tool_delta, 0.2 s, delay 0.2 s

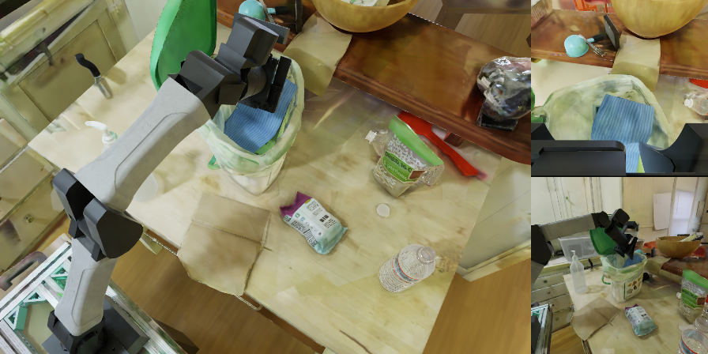R -10 605 495, 27 66 70, 92 3 -38, 61. Camera 829, 1 89 45, 100 -1 0

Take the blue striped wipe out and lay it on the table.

R498504542487500510499
